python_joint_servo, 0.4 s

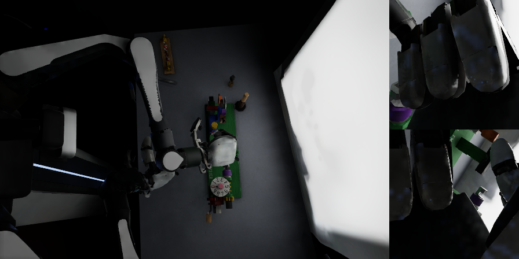R joints -40 -88 31 101 76 -53, 252 55 77, 35 93 -13, -58 33 74, 89, tips 27 131 70, 31 13 79, 22 72 5, 35 72 -11, 51 70 -24. L joints 20 -104 69 82 81 -2, 448 44 94, 0 -1 -100, 100 -8 0, 42, tips 35 -105 74, 37 -37 75, 19 -71 12, 34 -70 -2, 41 -78 -26. Camera 358 -130 866, 3 29 -96, 99 -11 0
right.servo_j([-0.701, -1.530, 0.544, 1.760, 1.330, -0.931])
right.gripper.move(0.089)
right.move_thumb(0.027, 0.131, 0.070)
right.move_index(0.031, 0.013, 0.079)
right.move_middle(0.022, 0.072, 0.005)
right.move_ring(0.035, 0.072, -0.011)
right.move_little(0.051, 0.070, -0.024)
left.servo_j([0.345, -1.811, 1.199, 1.434, 1.409, -0.029])
left.gripper.move(0.042)
left.move_thumb(0.035, -0.105, 0.074)
left.move_index(0.037, -0.037, 0.075)
left.move_middle(0.019, -0.071, 0.012)
left.move_ring(0.034, -0.070, -0.002)
left.move_little(0.041, -0.078, -0.026)

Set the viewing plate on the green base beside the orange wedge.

right.servo_j([-0.689, -1.537, 0.544, 1.779, 1.338, -0.936])
right.gripper.move(0.094)
right.move_index(0.031, 0.014, 0.079)
left.servo_j([0.344, -1.815, 1.217, 1.437, 1.396, -0.024])
left.gripper.move(0.000)
